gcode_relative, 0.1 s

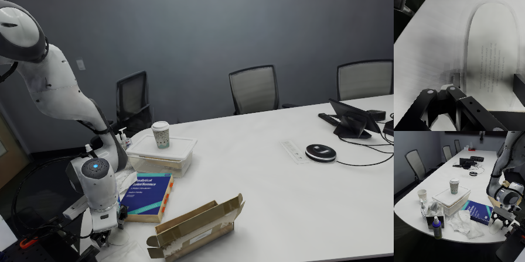R 315 26 8, -3 22 -97, 99 14 0, 66. Camera 123 -544 644, 72 52 -46, 54 -84 -11

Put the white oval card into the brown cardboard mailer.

G91 G1 X0.1 Y0.0 Z1.1 A0.0 B0.0 C0.0 S56.4
